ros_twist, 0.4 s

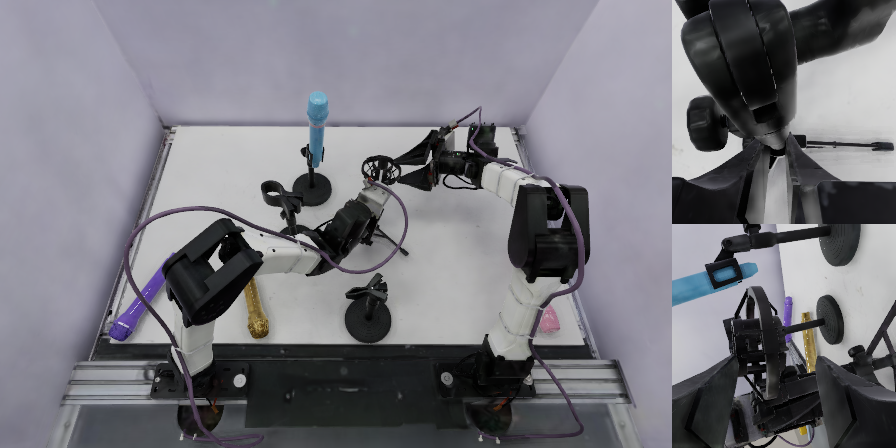R 457 -146 173, 35 90 -27, -12 -24 -96, 60. L 363 -74 89, 76 -49 -42, -55 -84 -1, 14. Camera -112 11 858, 52 0 -86, 0 -100 0

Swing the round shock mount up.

right_twist: {linear: {x: -0.013, y: -0.009, z: 0.004}, angular: {x: 0.01, y: 0.03, z: 0.02}}
right_gripper: {position: 0.020}
left_twist: {linear: {x: 0.000, y: 0.000, z: 0.000}, angular: {x: 0.00, y: 0.00, z: 0.00}}
left_gripper: {position: 0.000}
